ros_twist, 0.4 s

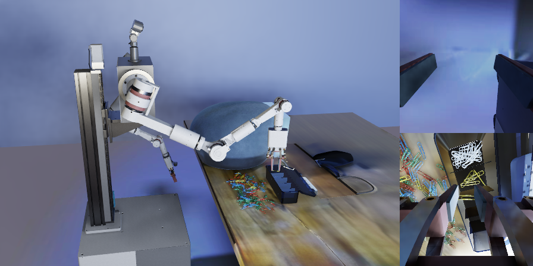R 670 -378 93, 1 0 -100, 95 -31 1, 24. L 284 431 -336, 30 0 -95, 1 -100 0, 78. Base. Camera 28 -1959 873, 17 92 -34, 98 -18 0

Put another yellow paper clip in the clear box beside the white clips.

right_twist: {linear: {x: 0.024, y: 0.009, z: -0.049}, angular: {x: -0.02, y: 0.02, z: 0.07}}
right_gripper: {position: 0.022}
left_twist: {linear: {x: 0.000, y: 0.000, z: 0.000}, angular: {x: 0.00, y: 0.00, z: 0.00}}
left_gripper: {position: 0.078}
cmd_vel: {linear: {x: 0.000, y: 0.000}, angular: {z: 0.000}}
